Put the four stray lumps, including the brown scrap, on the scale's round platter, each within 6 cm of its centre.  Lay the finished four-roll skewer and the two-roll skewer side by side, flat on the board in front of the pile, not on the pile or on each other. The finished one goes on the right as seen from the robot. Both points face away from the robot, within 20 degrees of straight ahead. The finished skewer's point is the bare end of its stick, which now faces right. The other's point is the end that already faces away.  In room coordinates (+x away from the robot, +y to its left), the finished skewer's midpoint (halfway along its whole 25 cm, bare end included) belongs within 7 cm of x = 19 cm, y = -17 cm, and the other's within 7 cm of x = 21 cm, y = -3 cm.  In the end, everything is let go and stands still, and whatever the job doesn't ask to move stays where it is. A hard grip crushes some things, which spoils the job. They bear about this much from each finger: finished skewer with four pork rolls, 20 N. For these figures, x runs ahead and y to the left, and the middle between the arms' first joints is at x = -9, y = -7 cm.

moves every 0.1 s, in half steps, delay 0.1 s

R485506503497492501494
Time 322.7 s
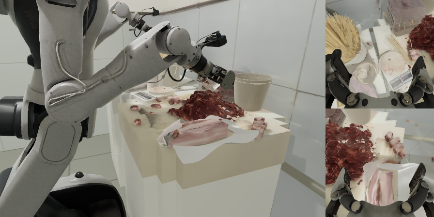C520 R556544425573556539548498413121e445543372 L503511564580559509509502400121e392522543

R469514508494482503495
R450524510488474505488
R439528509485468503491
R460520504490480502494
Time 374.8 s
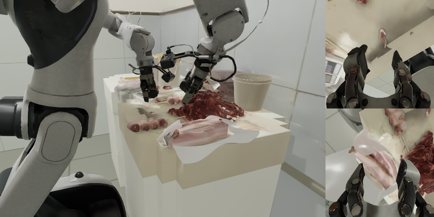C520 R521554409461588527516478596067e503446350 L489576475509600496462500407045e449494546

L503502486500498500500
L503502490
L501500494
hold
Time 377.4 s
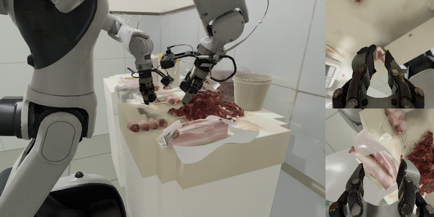C520 R521554409461588527516478596067e503446350 L488579474509600496463500407016e448498545

hold
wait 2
L509496525
L518492548
L527490566
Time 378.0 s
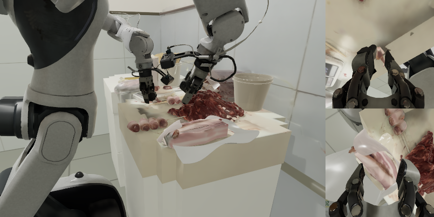C520 R521554409461588527516478596067e503446350 L489578476509600496463500407016e447497547

L529492569501500498490
L528492571
L527492570
L528492571501500498490
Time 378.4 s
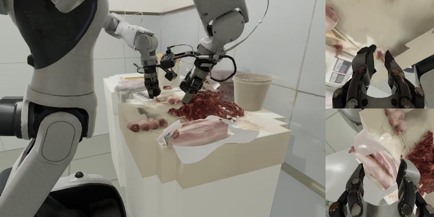C520 R521554409461588527516478596067e503446350 L494577490509600496462500408016e442493553

L528492571
L518494543
L517494545500500500490
L521492556
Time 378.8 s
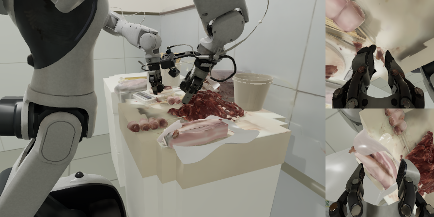C520 R521554409461588527516478596067e503446350 L498575502509600496460500408016e438489557

L529490574
L520494544
L517494545501500498490
L521494556
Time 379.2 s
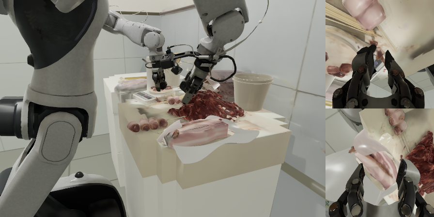C520 R521554409461588527516478596067e503446350 L502574512509600496460500408016e435487559

L529492574
L517494545
L516496542500500500490
L518500548
